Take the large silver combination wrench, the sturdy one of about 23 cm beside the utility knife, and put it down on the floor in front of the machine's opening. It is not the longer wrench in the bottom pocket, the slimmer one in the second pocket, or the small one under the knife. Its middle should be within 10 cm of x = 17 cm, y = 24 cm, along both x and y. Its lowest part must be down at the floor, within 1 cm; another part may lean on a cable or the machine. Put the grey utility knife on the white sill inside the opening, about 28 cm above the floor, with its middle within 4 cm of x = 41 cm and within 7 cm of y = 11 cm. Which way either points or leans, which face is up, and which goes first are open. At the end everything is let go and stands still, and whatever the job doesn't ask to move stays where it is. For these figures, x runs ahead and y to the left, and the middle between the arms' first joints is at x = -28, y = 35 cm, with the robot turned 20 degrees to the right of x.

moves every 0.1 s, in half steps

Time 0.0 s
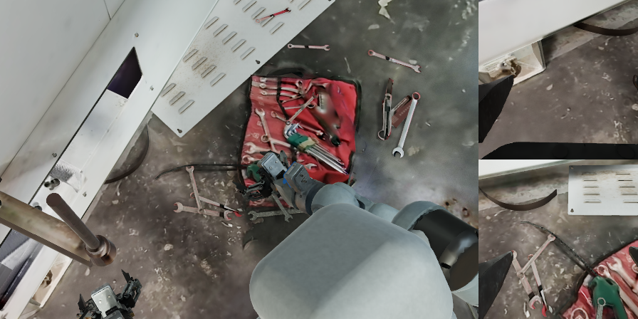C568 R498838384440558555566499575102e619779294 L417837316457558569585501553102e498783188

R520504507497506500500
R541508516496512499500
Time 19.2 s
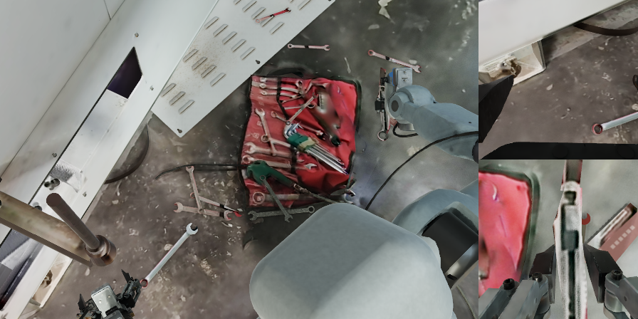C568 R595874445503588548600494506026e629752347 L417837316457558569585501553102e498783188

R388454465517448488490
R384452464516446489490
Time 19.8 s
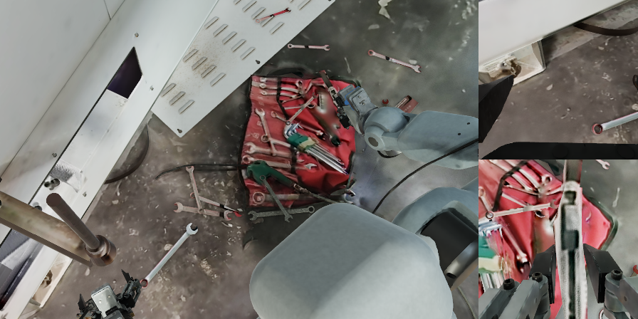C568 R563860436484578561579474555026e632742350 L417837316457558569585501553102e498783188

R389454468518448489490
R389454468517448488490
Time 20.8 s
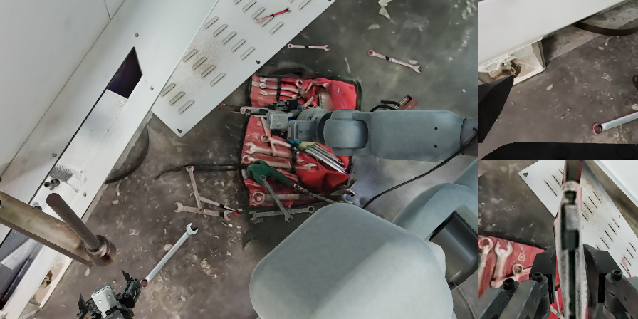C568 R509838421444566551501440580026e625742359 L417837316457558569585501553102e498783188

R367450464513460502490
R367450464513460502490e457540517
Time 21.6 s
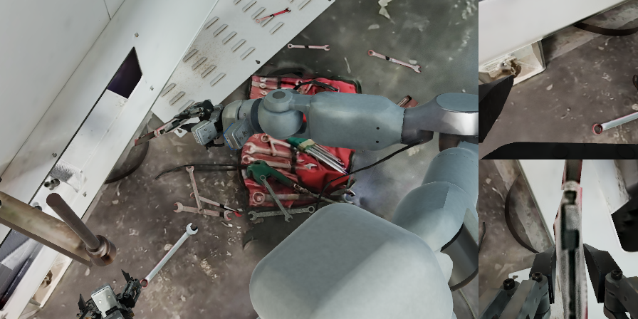C568 R455820405421557522461425554026e600755369 L417837316457558569585501553102e498783188

R378462472514462501490
R381464475514464501490
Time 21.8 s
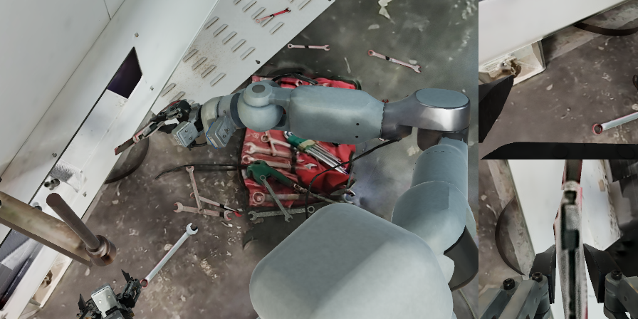C568 R443817402418556514455423544026e591756372 L417837316457558569585501553102e498783188

R409476484510474500490
R433480489507482500490
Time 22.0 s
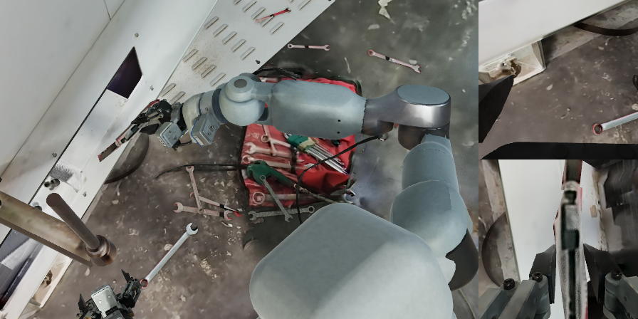C568 R434814400417555508451421538026e584757374 L417837316457558569585501553102e498783188

R470494500506490499490
R490498503
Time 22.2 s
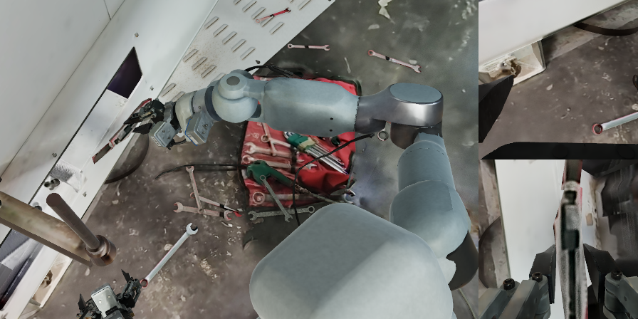C568 R431813399417555506450421535026e581757375 L417837316457558569585501553102e498783188

R502504504e499508494
Re499508494
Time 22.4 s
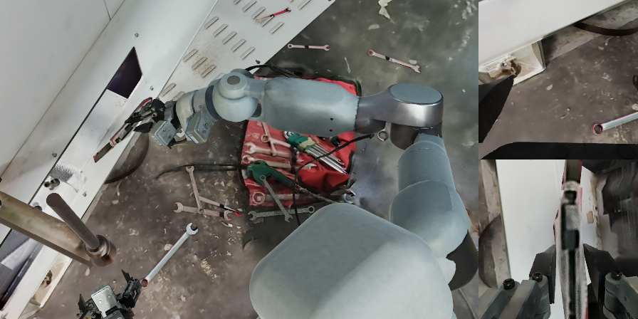C568 R432813400417555507450421535026e581757375 L417837316457558569585501553102e498783188

hold
hold
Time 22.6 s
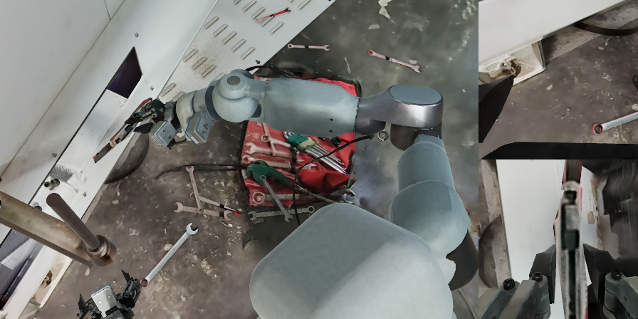C568 R432814400417555507450421535026e581758375 L417837316457558569585501553102e498783188

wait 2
R478504509
R458508516
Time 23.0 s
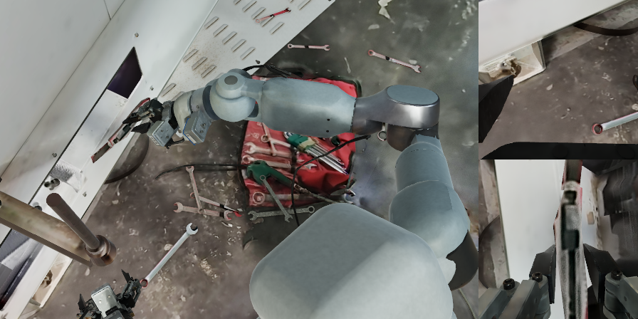C568 R429814400417555506450421535026e578758375 L417837316457558569585501553102e498783188

R439510524
R436516532
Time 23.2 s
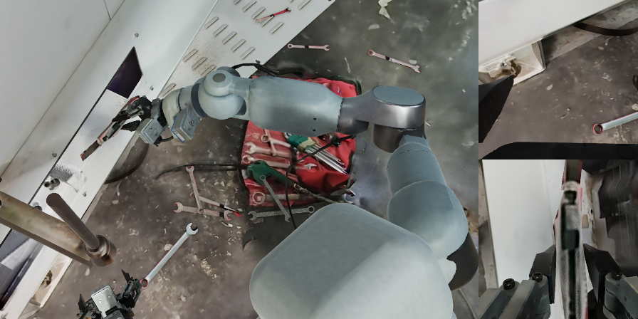C568 R422815402417555506450420535026e571759375 L417837316457558569585501553102e498783188

R441518531
R450518530
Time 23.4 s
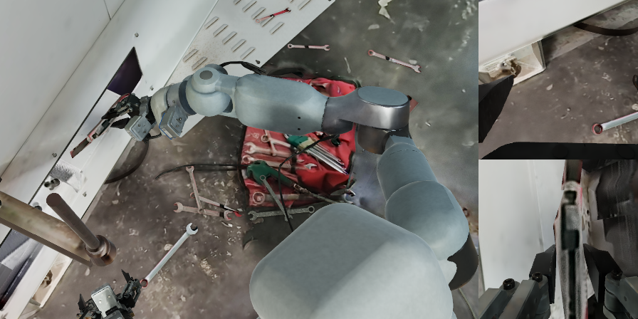C568 R416816405417555506450421535026e564760374 L417837316457558569585501553102e498783188

R461520525
R469520521
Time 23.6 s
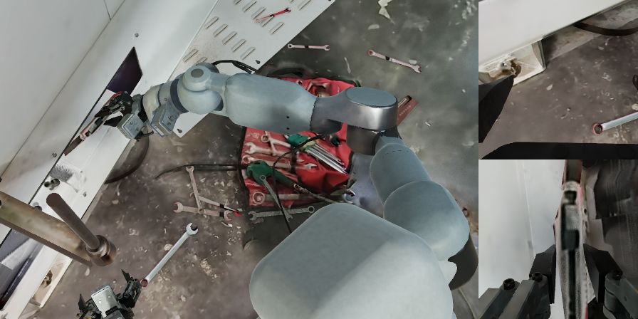C568 R412818406417555506450421535026e559760374 L417837316457558569585501553102e498783188

R482518517
R489514512
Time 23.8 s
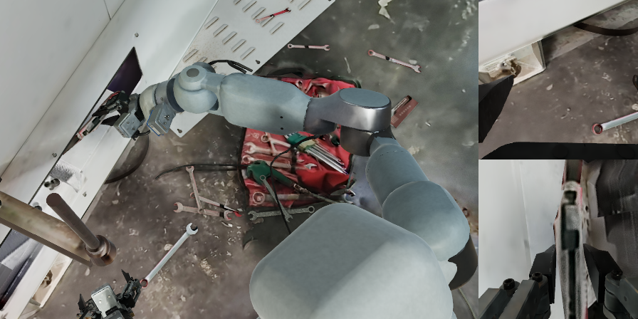C568 R411820408417555506450421535026e557760374 L417837316457558569585501553102e498783188

R495508506
R498502503
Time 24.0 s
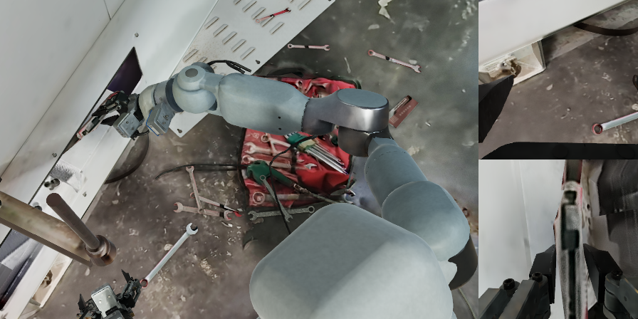C568 R410821408417555506450421535026e556760374 L417837316457558569585501553102e498783188

R499500502
hold
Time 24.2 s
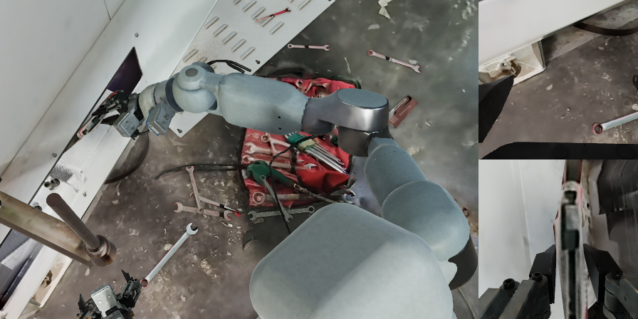C568 R410821408417555507450421535026e556760374 L417837316457558569585501553102e498783188

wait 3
R496494502500500500517
R491486506500500500517
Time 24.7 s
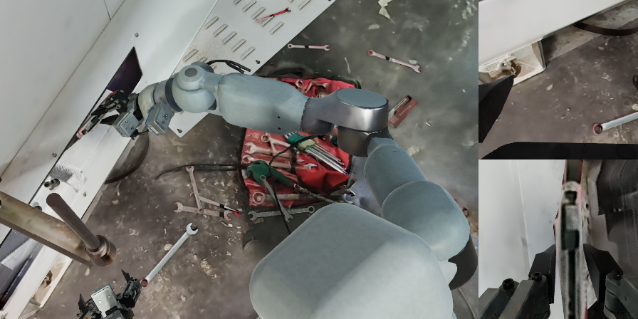C568 R410820409417555507450421535032e555760374 L417837316457558569585501553102e498783188

R492488504500500500515
R498496503500500500506
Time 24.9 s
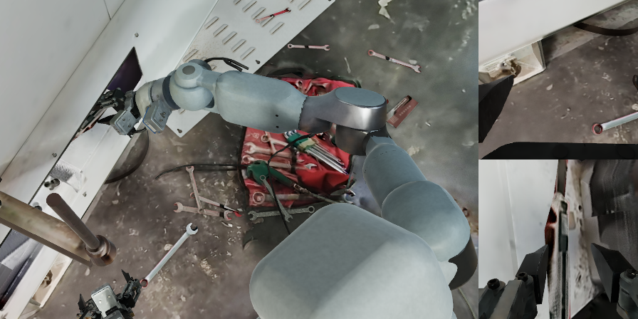C568 R409818409417555507450420534041e555759374 L417837316457558569585501553102e498783188

R521490499
R540478497
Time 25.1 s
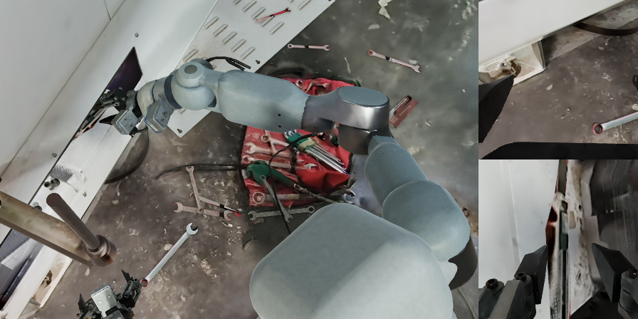C568 R411817409417555507450420534042e558759375 L417837316457558569585501553102e498783188

R569466492
R586460483
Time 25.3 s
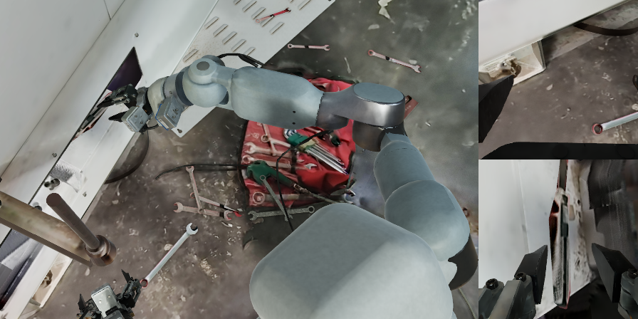C568 R419813409417555507450421535042e566758376 L417837316457558569585501553102e498783188

R597462475
R594466469
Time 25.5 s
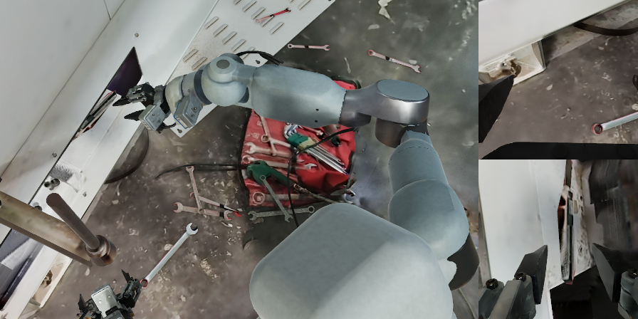C568 R428810407417555507450420535042e576756376 L417837316457558569585501553102e498783188

R580476471
R564482476
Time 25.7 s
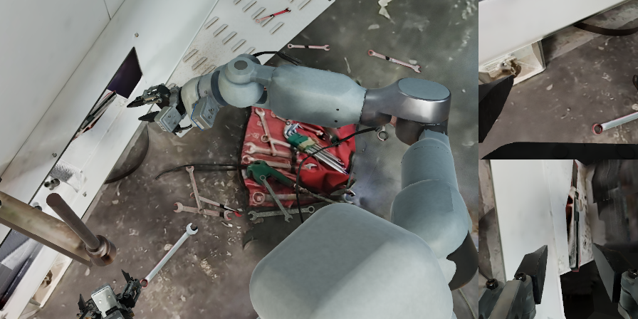C568 R436807405417555507450420534042e584754376 L417837316457558569585501553102e498783188

R532490484
R510498493
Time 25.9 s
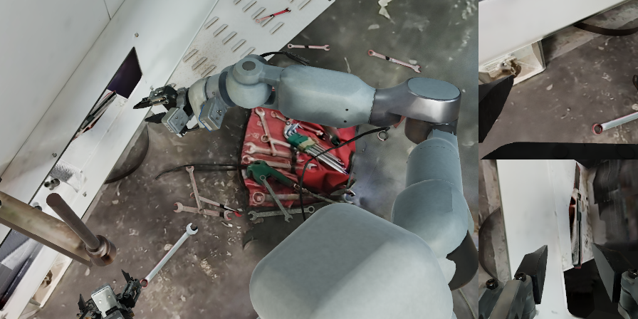C568 R439807404417555507450420534042e587753376 L417837316457558569585501553102e498783188

R501500496
hold
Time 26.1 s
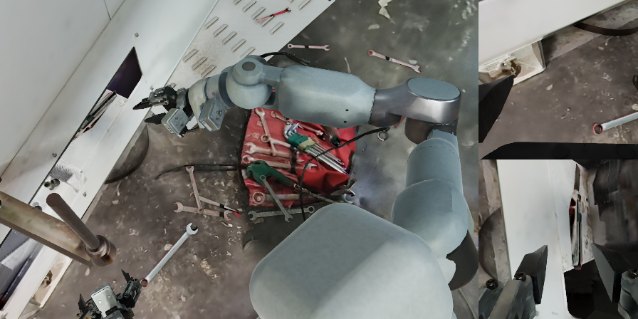C568 R439807404417555507450420534042e588754376 L417837316457558569585501553102e498783188

hold
hold
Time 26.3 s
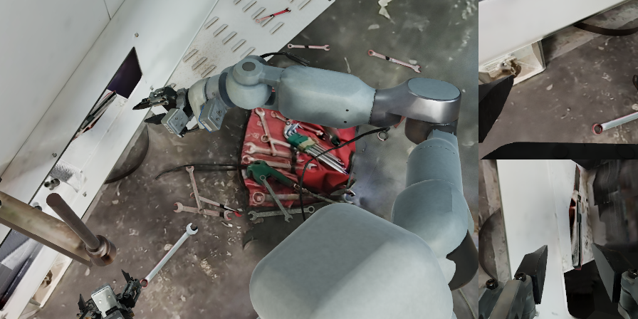C568 R439807404417555507450420534042e588754376 L417837316457558569585501553102e498783188

hold
hold
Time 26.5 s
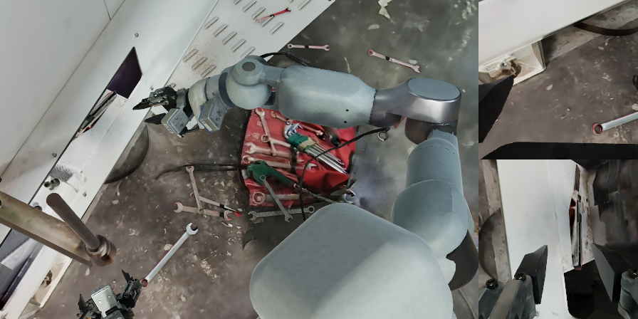C568 R439807404417555507450420534042e588754376 L417837316457558569585501553102e498783188

hold
hold
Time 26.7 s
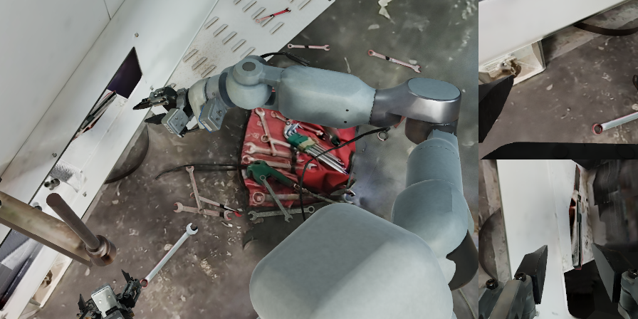C568 R439807404417555507450420534042e588754376 L417837316457558569585501553102e498783188

hold
hold
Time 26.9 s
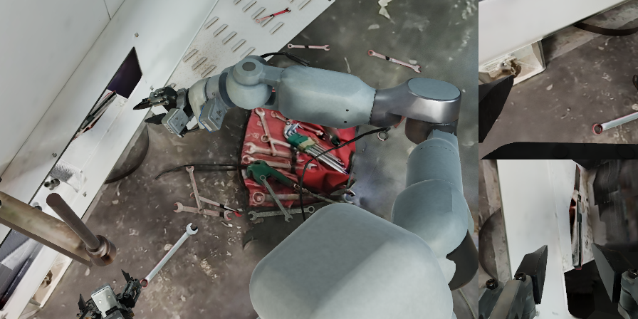C568 R439807404417555507450421534042e588754376 L417837316457558569585501553102e498783188

hold
hold
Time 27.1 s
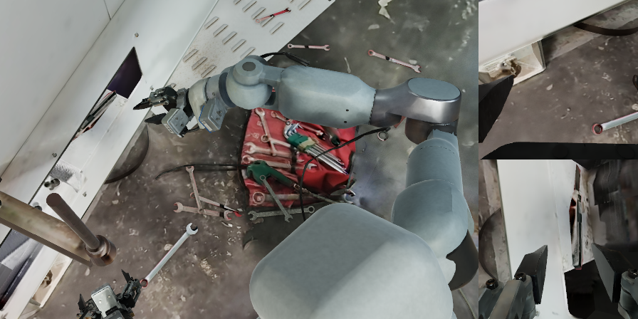C568 R439807404417555507450421534042e588754376 L417837316457558569585501553102e498783188

hold
hold
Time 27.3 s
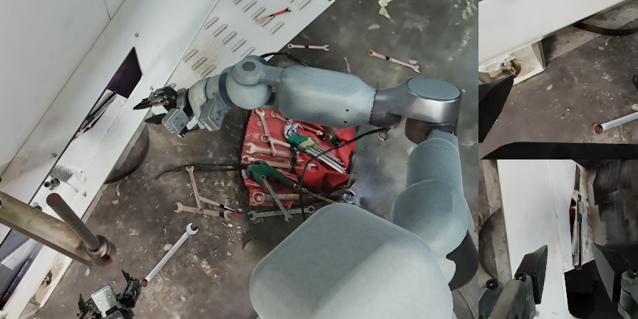C568 R439807404417555507450421534042e588754376 L417837316457558569585501553102e498783188

done
